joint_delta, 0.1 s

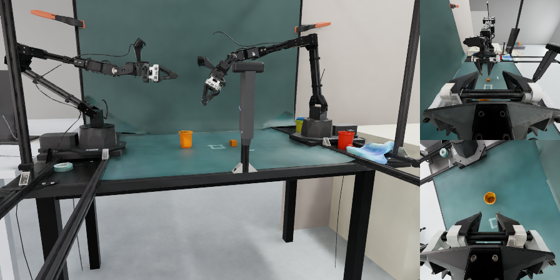R joints -3 10 4 -1 43 18, 29 46 193, 3 55 -84, 94 -30 -16, 38. L joints 0 -55 67 0 -8 0, 0 178 294, 0 -100 -7, -100 0 1, 65. Camera -1091 287 271, 95 -22 -21, -23 -97 0

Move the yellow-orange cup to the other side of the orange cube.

R492582394500577531499
